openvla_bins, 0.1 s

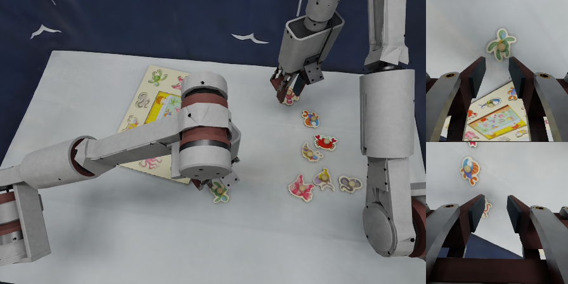R 169 -109 576, 6 40 92, -92 37 -10, 33. L 7 73 548, 5 39 92, -80 57 -20, 34. Camera 585, -5 -40 -91

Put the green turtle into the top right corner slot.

129 127 127 128 128 128 110 128 128 128 128 128 128 110
